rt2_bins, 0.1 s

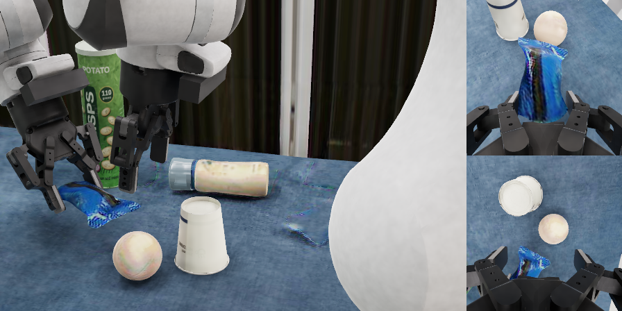R 398 139 146, 3 14 -99, -99 11 -1, 85. L 457 265 69, -27 -48 -84, -88 48 0, 56. Camera -420 -162 550, 89 20 -41, 22 -98 0

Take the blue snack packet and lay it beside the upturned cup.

0 124 128 122 124 128 134 1 128 127 121 129 128 125 208
